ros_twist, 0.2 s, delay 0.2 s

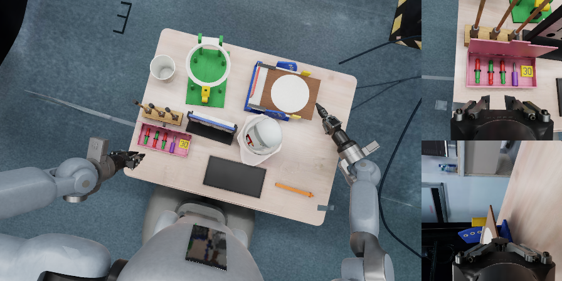R 549 -299 61, 71 66 -24, -18 -17 -97, 0. L 209 271 127, 26 -25 -93, 0 -97 26, 26. Camera 273 36 1138, 4 1 -100, 26 -97 0

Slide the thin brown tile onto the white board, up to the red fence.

right_twist: {linear: {x: -0.004, y: 0.036, z: -0.004}, angular: {x: -0.02, y: 0.00, z: 0.01}}
right_gripper: {position: 0.000}
left_twist: {linear: {x: 0.000, y: 0.000, z: 0.000}, angular: {x: 0.00, y: 0.00, z: 0.00}}
left_gripper: {position: 0.026}
